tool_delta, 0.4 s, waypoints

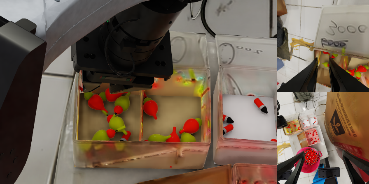R 253 397 213, 15 89 43, 95 -1 -31, 98. L -5 639 474, -27 95 14, 96 25 12, 28. Camera 703, 5 81 58, 100 -6 0

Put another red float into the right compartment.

R500500500 L499504517499496503499
